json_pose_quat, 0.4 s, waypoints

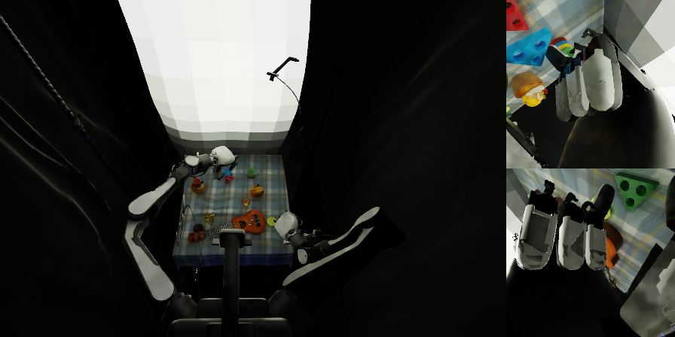R 277 -237 48, 0 -1 -100, -90 -43 0, 55, tips 40 115 72, 44 38 85, 26 79 3, 39 82 -12, 57 74 -22. L 571 50 67, -25 -26 -93, 71 -71 1, 43, tips 22 -107 82, 23 -42 88, 19 -76 14, 35 -76 4, 52 -75 -7. Camera -110 -32 1122, 55 -4 -83, -4 -100 2
{"right": {"position": [0.277, -0.237, 0.048], "rotation": [0.004, 0.846, -0.534, 0.003], "gripper": 0.055, "thumb": [0.040, 0.115, 0.072], "index": [0.044, 0.038, 0.085], "middle": [0.026, 0.079, 0.003], "ring": [0.039, 0.082, -0.012], "little": [0.057, 0.074, -0.022]}, "left": {"position": [0.571, 0.050, 0.067], "rotation": [0.075, 0.908, 0.376, -0.167], "gripper": 0.043, "thumb": [0.022, -0.107, 0.082], "index": [0.023, -0.042, 0.088], "middle": [0.019, -0.076, 0.014], "ring": [0.035, -0.076, 0.004], "little": [0.052, -0.075, -0.007]}}

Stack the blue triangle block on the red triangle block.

{"right": {"position": [0.277, -0.236, 0.048], "rotation": [0.003, 0.843, -0.538, 0.007], "gripper": 0.060, "thumb": [0.040, 0.114, 0.072], "index": [0.044, 0.039, 0.085]}, "left": {"position": [0.574, 0.045, 0.061], "rotation": [0.075, 0.909, 0.375, -0.167], "gripper": 0.024}}
